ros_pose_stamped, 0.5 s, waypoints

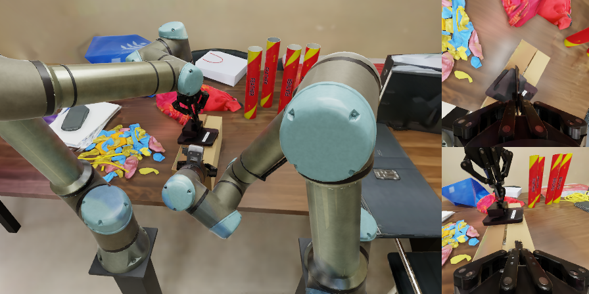R 244 97 145, 85 -3 -52, -9 -99 -9, 0. L 397 132 222, 6 -15 -99, 44 -88 16, 7. Camera -429 -25 822, 75 6 -66, 8 -100 0
right_pose: {position: {x: 0.2441, y: 0.0969, z: 0.1455}, orientation: {x: -0.870, y: 0.061, z: -0.490, w: 0.016}}
right_gripper: {position: 0.0002}
left_pose: {position: {x: 0.3966, y: 0.1316, z: 0.2215}, orientation: {x: 0.970, y: 0.230, z: 0.012, w: 0.081}}
left_gripper: {position: 0.0075}

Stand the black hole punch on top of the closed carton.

right_pose: {position: {x: 0.2441, y: 0.0970, z: 0.1455}, orientation: {x: -0.870, y: 0.061, z: -0.490, w: 0.016}}
right_gripper: {position: 0.0000}
left_pose: {position: {x: 0.3967, y: 0.1316, z: 0.2213}, orientation: {x: 0.970, y: 0.230, z: 0.012, w: 0.082}}
left_gripper: {position: 0.0437}
